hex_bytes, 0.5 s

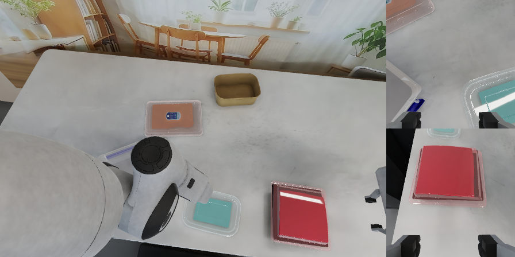R 452 627 119, -36 93 6, 11 -2 99, 54. L -33 659 210, 11 98 15, 87 -2 -50, 53. Camera 768, 1 87 49, 100 -1 0

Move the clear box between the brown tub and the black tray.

7B47FE7778008008004D875859D7E58517845404E0
